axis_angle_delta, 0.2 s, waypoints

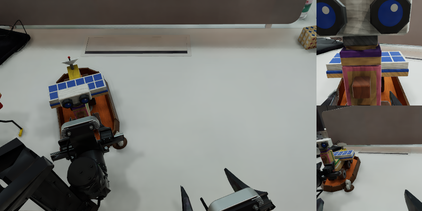R 203 -77 200, 94 35 0, 35 -94 1, 87. L 402 198 116, 95 31 4, 31 -95 -1, 54. Camera -1 3 698, 61 1 -79, 0 -100 -2

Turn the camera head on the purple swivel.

right position: 1.4 2.1 0.2; rotation: -0.38 0.88 -0.30 1.8; gripper: 8.7
left position: -3.6 -0.2 1.8; rotation: 0.57 0.51 -0.64 1.1; gripper: 5.4
